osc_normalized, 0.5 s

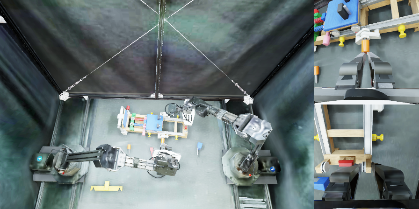R 258 -175 74, 0 1 -100, 100 -9 0, 17. L 108 -38 53, 70 19 -69, -8 -94 -34, 2. Camera -215 28 1236, 44 -2 -90, 1 -100 3

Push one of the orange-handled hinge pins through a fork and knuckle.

[0.000, 0.000, 0.000, 0.000, 0.000, 0.000, 0.97, 0.003, -0.001, -0.001, 0.000, 0.000, 0.000, 0.97]
